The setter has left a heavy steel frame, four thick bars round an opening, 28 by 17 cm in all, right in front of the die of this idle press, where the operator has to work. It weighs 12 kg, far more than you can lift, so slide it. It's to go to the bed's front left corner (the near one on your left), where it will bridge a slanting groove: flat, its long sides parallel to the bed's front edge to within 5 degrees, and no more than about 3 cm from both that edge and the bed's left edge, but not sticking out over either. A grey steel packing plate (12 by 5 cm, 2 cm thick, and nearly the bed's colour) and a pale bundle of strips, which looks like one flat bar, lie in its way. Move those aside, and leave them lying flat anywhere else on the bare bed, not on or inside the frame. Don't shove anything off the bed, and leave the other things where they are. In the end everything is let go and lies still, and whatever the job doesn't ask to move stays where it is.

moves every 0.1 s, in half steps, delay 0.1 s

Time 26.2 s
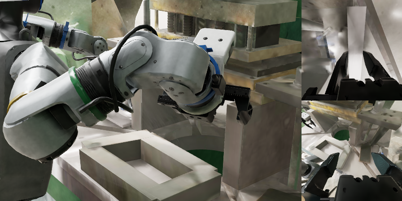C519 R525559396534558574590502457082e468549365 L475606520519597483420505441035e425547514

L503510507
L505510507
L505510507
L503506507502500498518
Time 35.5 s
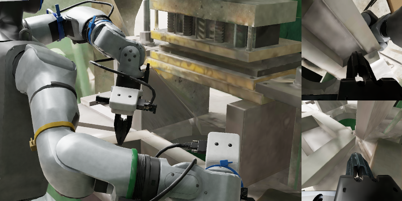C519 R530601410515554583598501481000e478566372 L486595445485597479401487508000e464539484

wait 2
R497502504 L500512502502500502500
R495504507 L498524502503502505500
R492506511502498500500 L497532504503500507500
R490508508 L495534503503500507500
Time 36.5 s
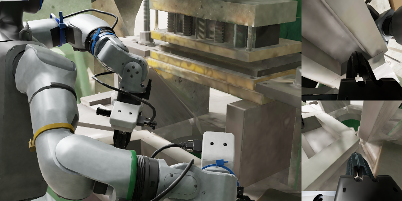C519 R528602413512553584599501485000e477567372 L485602445480596483402481509000e465543482

R487502514498496500500 L477524516506502509500
R485502518500494502500 L478518522505500509500
R482502519502494502500 L477512528505500507500
R475500526504490503500 L475512538506498509500
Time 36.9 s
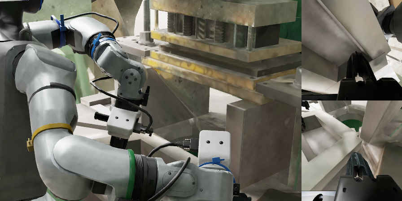C519 R528602415513553584599500485000e477567372 L483605446478596484403480512000e465545483

R470498533506484501500 L468510545510494514500
R462498540508478501500 L464510553513492519500
R460498542509476504500 L462510556515492519500
R462498542509476504500 L460508554515492519500
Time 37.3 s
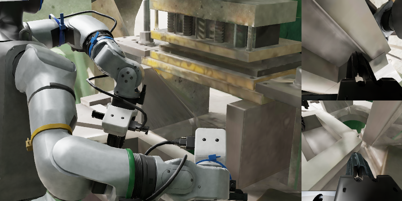C519 R526602418511552585599499488000e476567372 L481605449477596484403479514000e464544486

R462498540509476504500 L460508552513492517500
R462498540510476502500 L463506550513492517500
R462498540510476502500 L463506550513492517500
R460498540509476504500 L463504550513492517500
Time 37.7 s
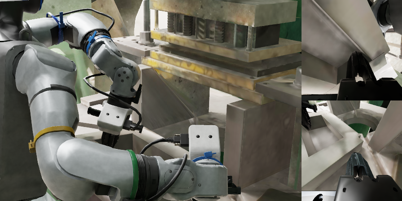C519 R523602423503549587600499497000e477569373 L477606455473595487404475513000e462543489

R460498540509476504500 L461504550511492516500
R460498540508476503500 L461504550511492516500
R460498540508476503500 L461504548512492514500
R461496538508478503500 L463504548512492514500
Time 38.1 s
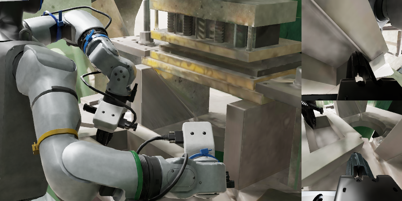C519 R520602429496547588600500505000e478570374 L473606460470595489405471512000e460542493

R461496538508478503500 L463502548512492512500
R460496540508480503500 L463502548512492512500
R460498540508480503500 L463504548512492512500e479504527
R460496540508480503500 L463504548512490510500e479506527
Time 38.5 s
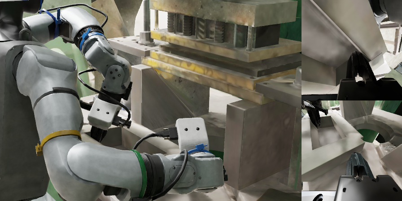C519 R516602434489545589599500513000e479571375 L470606465467594491406468511000e458541496

R461496538508478503500 L465504547512490510500
R461496538508480503500 L465502547512490510500
R463496538508480503500 L464502544510490510500
R460496540507480505500 L462502544508492510500
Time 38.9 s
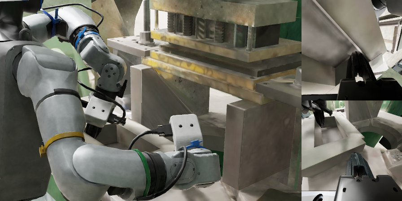C519 R513602439482543588598500520000e480572377 L467606470467594493406467508000e455541500

R460496540507480505500 L462504544508492510500
R459496539505482505500 L462504544510492510500
R461496538506482503500 L462504542510492510500
R461496538506482503500 L462502542508492510500
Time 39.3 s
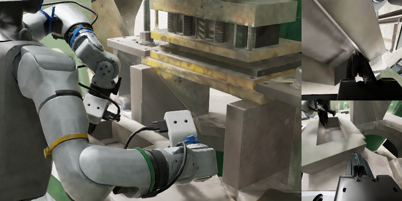C519 R510602444476542587597500526000e482574379 L463606475467594494406467506000e451540503

R459496537508480503500 L460502544508490510500
R457494539508482503500 L458504541508490510500
R459494539505482505500 L460504542508490510500
R459494537505484505500 L460502540507490507500
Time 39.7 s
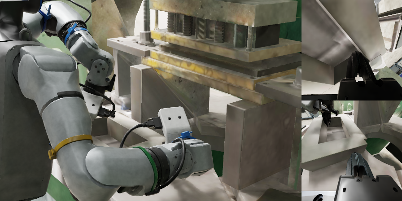C519 R506602449471541586595500532000e483575381 L460606480467594495405468504000e446539506

R461494538506484503500 L460502540507490507500
R459492537508484503500 L460504540507490507500
R461492538508482503500 L461504538506492509500
R460492540508484503500 L461504538507492507500
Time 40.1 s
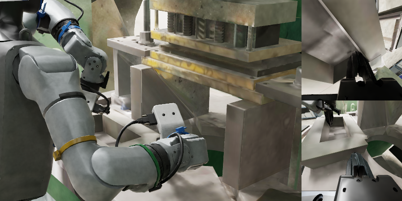C519 R503602453466541585593501537000e485576383 L457605485469595495405469502000e441538509

R460492540506484503500 L459504537507490507500
R459492539506486503500 L459504537507490507500
R459492537506486503500 L459504537506490509500
R459492537506486503500 L459504537505490509500
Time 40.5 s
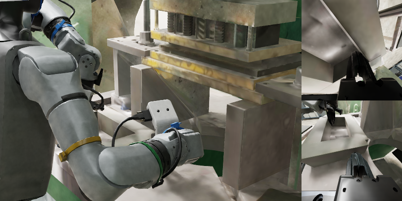C519 R499602458462541583591501541000e486578386 L453605490471596496404471500000e435537511

R459492539506484503500 L461504538505490507500e456508510
R459492539506484503500 L461504538507488507500
R459490537506486503500 L463504538507490505500
R459490535506488503500 L463504536505490505500
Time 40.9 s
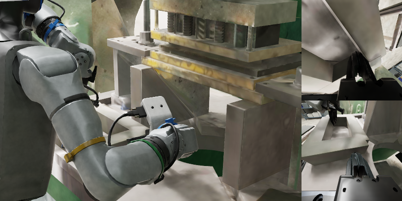C519 R496602464458541581589501545000e488579389 L450605495472596496404472497000e428537513

R459490537508488503500 L463504538505490505500
R459490537508486503500 L463506538505488505500
R459490537506486501500 L463506538505488505500
R459490537506488503500 L463506538505488505500
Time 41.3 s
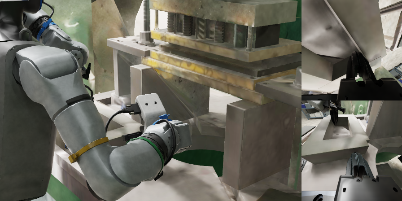C519 R492602468455540580588501548000e489580392 L447605499475597495403475495000e421537513

R459490537506488503500 L464504540505488505500
R459488537506488503500 L464504540506488503500
R457488537506488501500 L462504540506488503500
R459488535506490501500 L465504538507488505500
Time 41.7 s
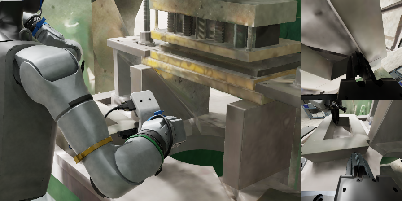C519 R489602473453540579586502551000e490582396 L443605504478597495403477492000e414537512

R465488526506490501500 L470506531507490507500
R467488525506490501500 L470506529505490507500
R467488527506490501500 L472504530506490503500
R465488528506492503500 L470504533506488503500
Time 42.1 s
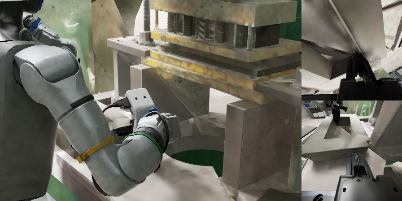C519 R486602476452541578585501552000e490583398 L441605507479598495403479491000e410538512

R465486528508492503500 L470506533507486505500
R467486525506490503500 L473506528505488507500
R470486523506490501500 L473506526505490505500
R470488521506492501500 L473504526505490505500
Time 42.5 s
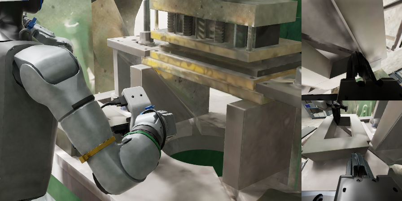C519 R484602479451541577585502553000e490583401 L439605510481598495403480488000e407538511

R470488521508492501500 L473504526505490505500
R470486521506492501500 L473504526505490507500
R470486521506492501500 L473506524505490507500
R470486519506492503500 L473506524505488507500
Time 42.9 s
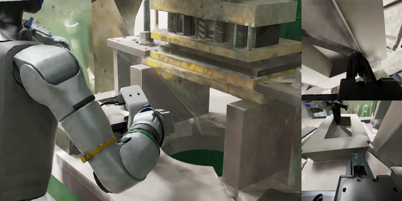C519 R483602481451541577585501553000e490584402 L438605512483598495402482488000e404539510

R470486519508492501500 L473506524507488507500
R473486517508490501500 L474506520505490507500
R478488512508492501500 L477506514505490509500
R480490509506492503500 L480506511505490509500
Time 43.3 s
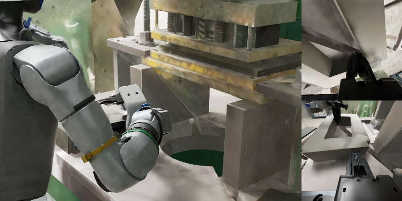C519 R482602482451541577585501553000e490584403 L437605514484599495402483487000e403539509

R484492507506492503500 L483506507505490509500
R487494506506492503500 L485506505505490509500
R487496504506492501500 L485504503505492509500
R491498505504494501500 L486504502503494509500
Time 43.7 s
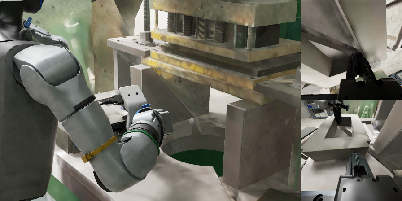C519 R482602482449540577584501555000e490584404 L437605514483598496403483485000e403539509

R491498505504496501500 L488504500501494508500
R491500503 L488504498501494506500
R491498503 L488504498501494506500
R491498505 L490504498499496506500
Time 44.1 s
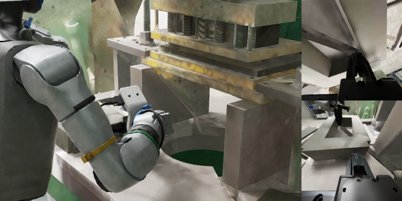C519 R482602482449538577583501555000e490584404 L437605514482598497403482484000e404539510

R493498505 L488504498499496506500
R493498505 L488504498499496506500
R491496505 L488504498499496504500
R493496505 L490504498
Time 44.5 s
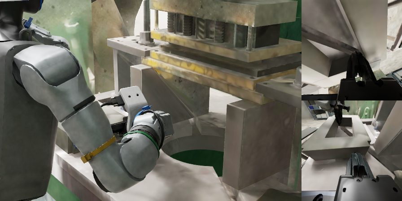C519 R482602482448538577583501555000e490584404 L437605514482598497403482483000e404539510

R493496503 L490504498
R493498503 L490504498
R495498503 L490504498
R495498503 L490504498
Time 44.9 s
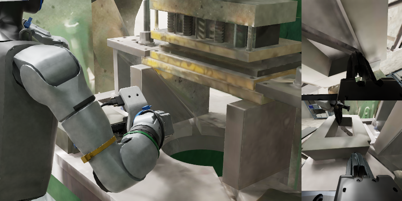C519 R482602482448539576583501556000e490584404 L437605514482598497403482483000e404539509

R496498501 L490504498
R496498501 L490504498
R496498501 L490504498
R496498501 L490504498
R496498501 L490504498
R496498501 L490504498
R496498501 L490504498
R499492496 L500496498496498499500
R502486488 L509488497493496493500
R503480484 L517480495492494488500
R507480483 L523478496493494484500
R511480482500502502540 L527476495495496483500
R509476481500502502540 L528474491493498484500
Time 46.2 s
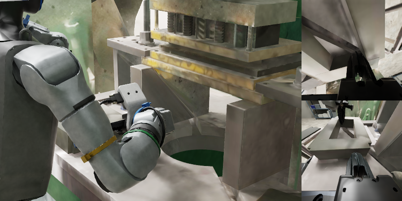C519 R482600480447538576582500557005e491583402 L438603514486599494403485478000e402539509

R509472481500502502540 L530470489493498484500
R509472483500502502540 L530470489491498482500
R509474483500502502538 L530468489491496482500
R509474481500504502523 L530468489491496482500
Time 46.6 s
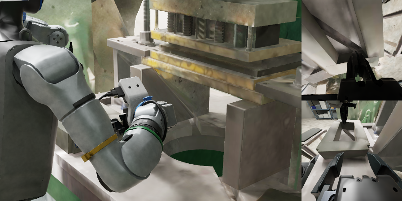C519 R482595478446538576582500558067e492582400 L441598514494599491403492476000e401538508

R509476483500504502507 L528472489493498484500
R509476485 L528474491495498485540
R509474485 L532474489495498485540
R507472485 L536474490493496483540
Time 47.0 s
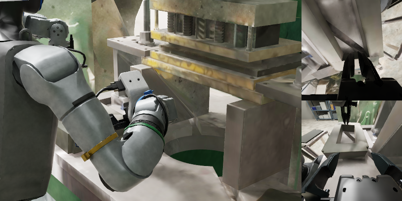C519 R483591476447537576582500557081e492581398 L445594513501599488404498473020e400538508

R507470485 L536474490493494483540
R507472485 L538472491493496483538
R509472485 L538472492495496483523
R508472487 L540474491493496481508
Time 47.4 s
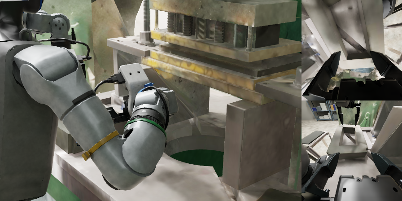C519 R483587474447537576582500557081e493579397 L449590512508598484405503469077e400538508

R508474487 L540474491492496476500
R508478489 L536478490492498476500
R507486493 L526484492495500483500
R509494497 L517488493498502489500
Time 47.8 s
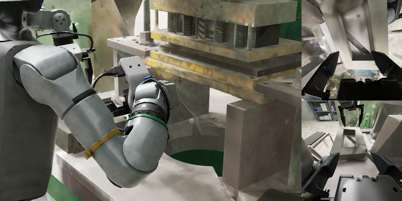C519 R483583472447537576582500557081e494577396 L453588512518597481407510465081e401537508

R509498497 L513490494499504494500
R509498497 L513492496499504494500
R509498497 L513492496499504494500
R509498497 L511492494499504494500
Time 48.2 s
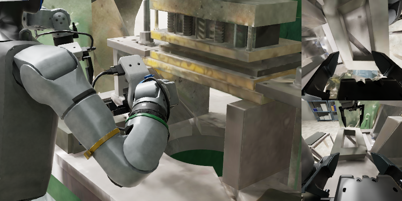C519 R483582472447537576582500557081e494577396 L454587512519596481407511465081e400537508

R507500497 L509494495
R504500499 L507496497
R504500499 L504498499
hold
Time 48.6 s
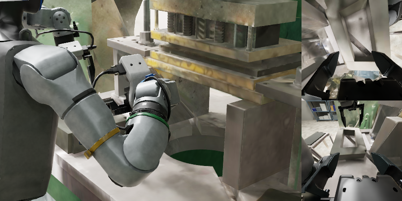C519 R483582472447537576582500557081e495577396 L455586511521596480407513466081e401537508

hold
hold
hold
hold
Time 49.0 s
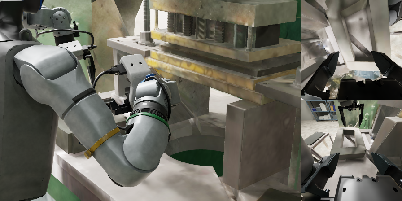C519 R484582472447537577583500556081e495577396 L455586511521596480407513466081e401537508

hold
hold
hold
hold
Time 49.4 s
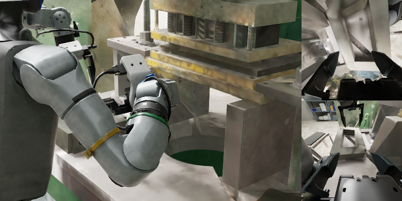C519 R484582472447537577583500556081e495577396 L455586511521596480407513466081e401537508

hold
hold
hold
hold
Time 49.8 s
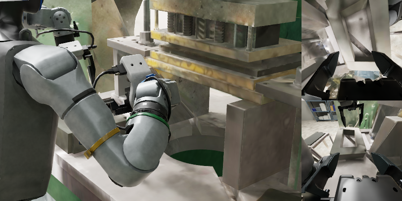C519 R484582472447537577583500556081e495577396 L455586511521596480407513466081e401537508

done
